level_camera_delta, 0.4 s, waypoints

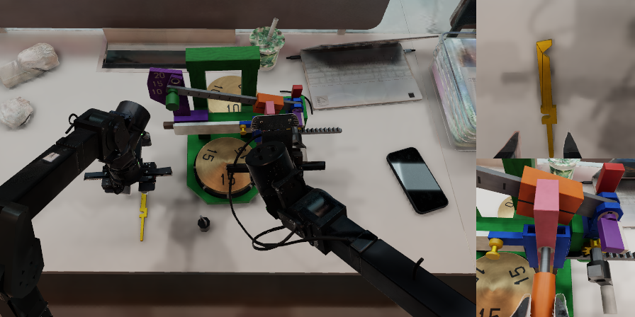R 69 655 381, -3 53 85, 100 -2 4, 15. L -210 788 349, 0 100 0, 100 0 6, 26. Camera 862, 1 88 48, 100 -1 0

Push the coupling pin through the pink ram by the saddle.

R501484501503501502485 L500500500500500500501
